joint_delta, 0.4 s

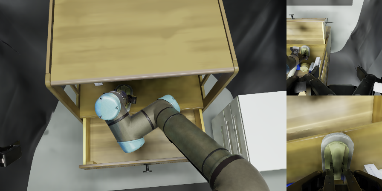R joints 118 -55 97 -153 -107 37, 610 82 217, 44 -8 -90, 20 98 1, 16. L joints 72 -126 113 -103 -83 -15, 372 364 574, 46 -1 -89, 1 100 0, 87. Camera 257 24 1170, 34 -3 -94, -8 -100 0

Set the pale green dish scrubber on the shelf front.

R497522494484501497528
